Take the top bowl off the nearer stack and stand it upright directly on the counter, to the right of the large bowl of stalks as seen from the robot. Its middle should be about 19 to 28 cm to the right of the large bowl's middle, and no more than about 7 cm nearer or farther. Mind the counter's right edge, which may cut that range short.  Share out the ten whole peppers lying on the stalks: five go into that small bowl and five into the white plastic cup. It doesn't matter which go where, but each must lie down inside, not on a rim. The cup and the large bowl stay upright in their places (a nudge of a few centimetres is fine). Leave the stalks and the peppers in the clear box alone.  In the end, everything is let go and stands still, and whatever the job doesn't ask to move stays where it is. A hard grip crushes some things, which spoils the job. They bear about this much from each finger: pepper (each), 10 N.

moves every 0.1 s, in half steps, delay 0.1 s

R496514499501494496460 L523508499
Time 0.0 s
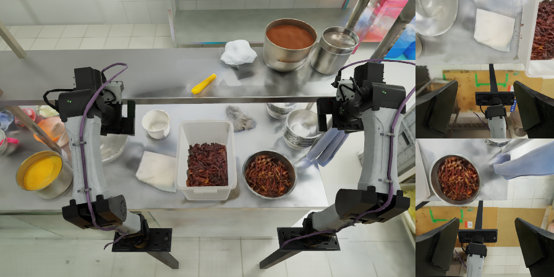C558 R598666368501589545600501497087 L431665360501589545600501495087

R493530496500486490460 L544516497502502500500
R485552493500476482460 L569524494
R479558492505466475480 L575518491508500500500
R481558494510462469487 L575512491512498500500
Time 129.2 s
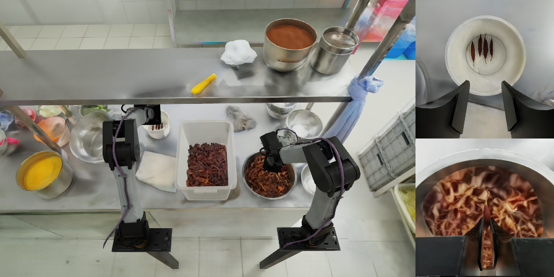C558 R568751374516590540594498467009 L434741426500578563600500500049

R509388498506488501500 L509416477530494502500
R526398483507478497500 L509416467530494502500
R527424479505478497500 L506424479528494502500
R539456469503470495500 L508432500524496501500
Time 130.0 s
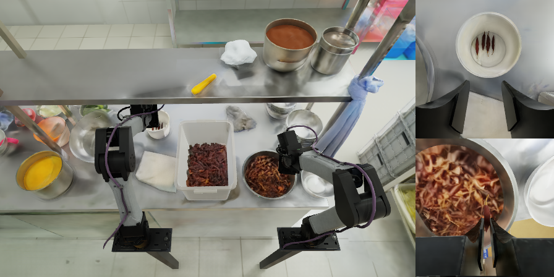C558 R581738363513590542599493485009 L433733420496572569600501504049

R548480487519440496500 L509462508515500499500
R550482496519438496500 L507470508510500500500
R553484501521436496500 L503484507506500499500
R555486509522434494500
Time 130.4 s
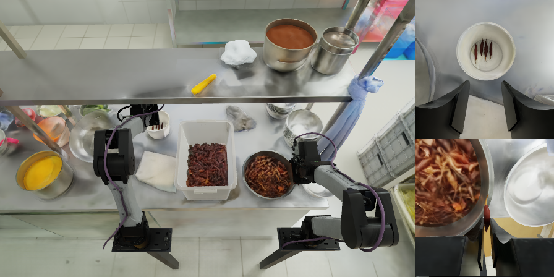C558 R592740355507589544599490504009 L434728421497567574600501504049

R556488514524432495500 L500506498
R558488524524430493500 L499508496
R559488531526430493500 L499506496
R535484538526442495500 L500506498
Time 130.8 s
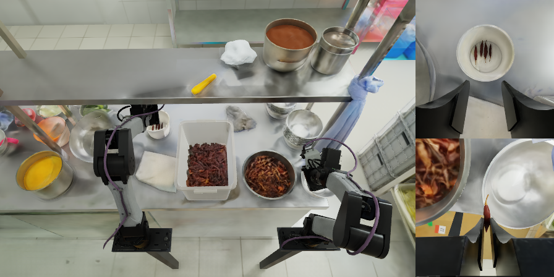C558 R603742351499589546596488525009 L434728421497567574600501504049

R529486537524446495500 L500504498
R532482541526448493500
R541484539526454493500
R532476543526462493500
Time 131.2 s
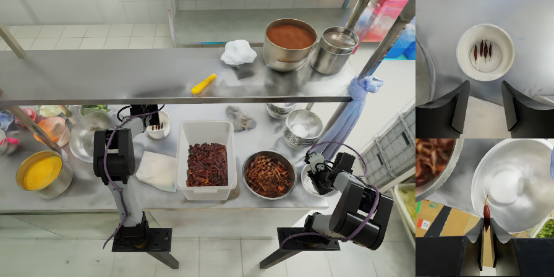C558 R608746348491589546590488541009 L434728421497567574600501504049

R528470551526464493500
R530466553526468493500
R533468548524474495500
R528470543524476495500
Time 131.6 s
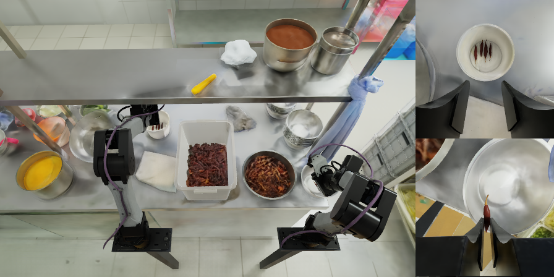C558 R612746349488587547585485550009 L434728421497567574600501504049

R524472540521476496500
R522474539521478496500
R522474539519478496500
R519472537519480498500
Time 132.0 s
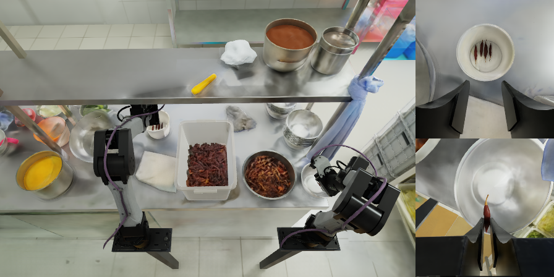C558 R615747349486587548582483555009 L434728421497567574600501504049

R515470536519484498500
R509470535518488500500
R505472534516490499500
R505472534516490499500
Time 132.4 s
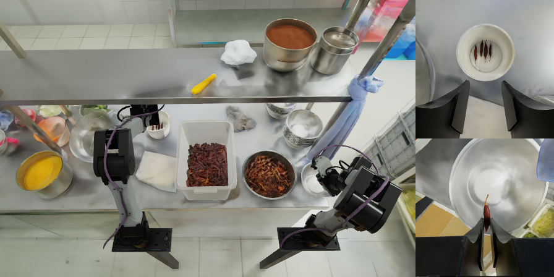C558 R616747350485586548580481557009 L434728421497567574600501504049

R506472532516492499500
R504472531516492501500
R504474527514492501500
R502480521510494500500
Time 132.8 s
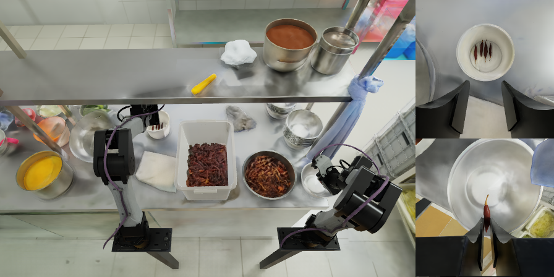C558 R617744353484584552578479559009 L434728421497567574600501504049

R500488510506498499500
R498494502
R500496500
hold
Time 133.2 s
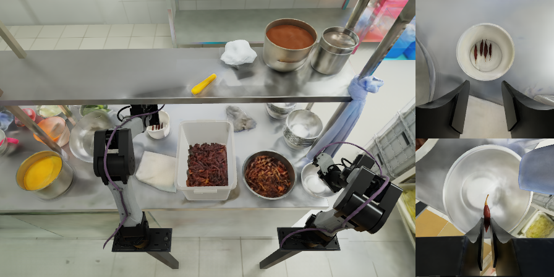C558 R617743354483582554577477559009 L434728421497567574600501504049

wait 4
R498502498
R498502498
R498502498
R499504496
R499504496
R499504496
R499504496
R499504496
R499502496
hold
hold
hold
R499518504
R498536508
R498558512498500502500
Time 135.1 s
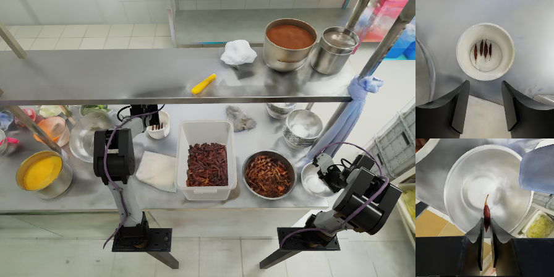C558 R616744353483583554578478558009 L434728421497567574600501504049

R500572520
R504572529
R507568534505500495500
R511556537508500493500
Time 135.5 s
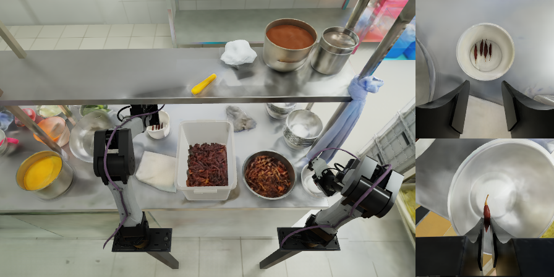C558 R614756353480584549579484560009 L434728421497567574600501504049

R513548535510500492500
R512528529510500492500
R512514523508500493500
R510506519507500495506
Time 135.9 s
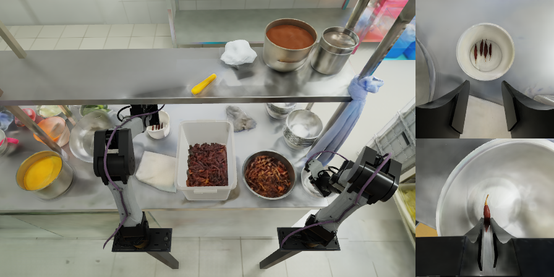C558 R614762356481584551579481559009 L434728421497567574600501504049

R505506513505498497506
R504490503502498498505
R501472494
R502436482
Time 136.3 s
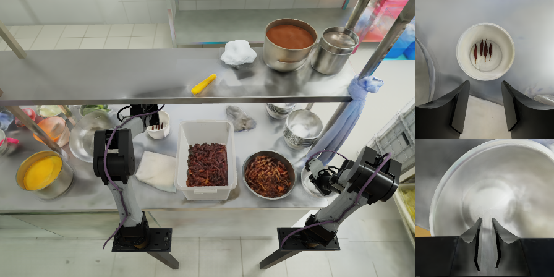C558 R615761357483583553578479558014 L434728421497567574600501504049

R502404472
R493388456
R481390445495494505500
R466400438492492509509
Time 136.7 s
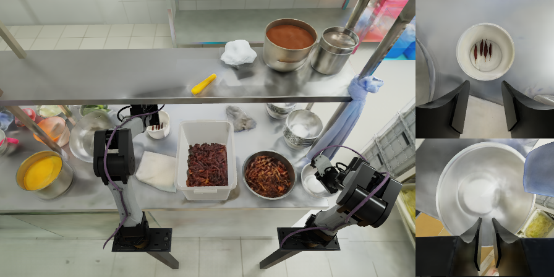C558 R617743353488581557579473555014 L434728421497567574600501504049

R455408431492492511509
R456444448491492512506
R464472466491492512500
R475492485494492511500
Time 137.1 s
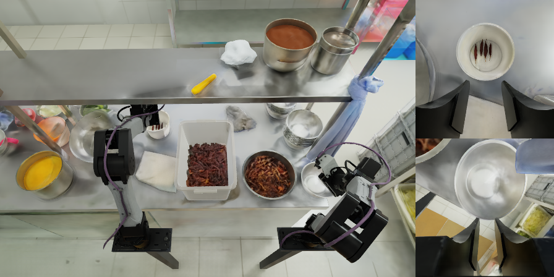C558 R614733346487583554579475556023 L434728421497567574600501504049

R487492495498492508500
R495488505501492504500
R496486507504492503500
R498488508504494503500
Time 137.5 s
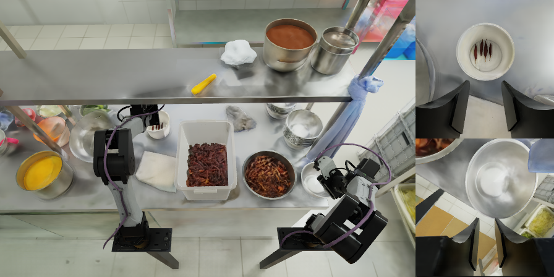C558 R612733345484584553578478558023 L434728421497567574600501504049

R497494504
hold
hold
hold
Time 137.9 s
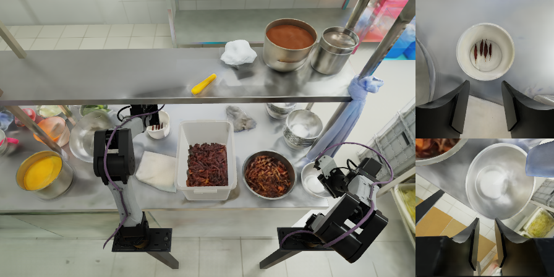C558 R612732345482583553577479560023 L434728421497567574600501504049

hold
hold
hold
hold
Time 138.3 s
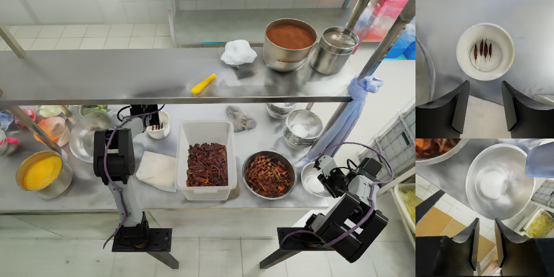C558 R612732345482583553577479560023 L434728421497567574600501504049

hold
hold
hold
hold
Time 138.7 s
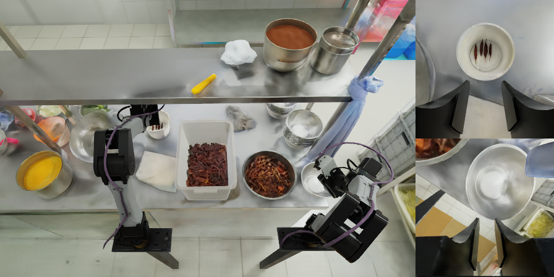C558 R612732345482583553577479560023 L434728421497567574600501504049

hold
hold
hold
hold
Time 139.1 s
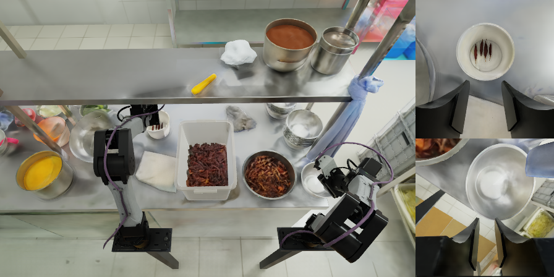C558 R612732345482583553577479560023 L434728421497567574600501504049

done
